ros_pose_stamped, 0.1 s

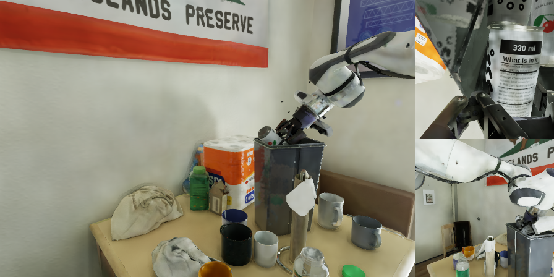R 779 -162 341, 45 52 -73, -86 47 -19, 52. Camera 260 569 538, 77 -60 -20, -61 -79 0
pose: {position: {x: 0.7791, y: -0.1621, z: 0.3412}, orientation: {x: -0.505, y: 0.781, z: 0.105, w: 0.353}}
gripper: {position: 0.0523}

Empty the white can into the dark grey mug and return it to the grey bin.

pose: {position: {x: 0.7835, y: -0.1589, z: 0.3413}, orientation: {x: -0.499, y: 0.781, z: 0.097, w: 0.362}}
gripper: {position: 0.0525}
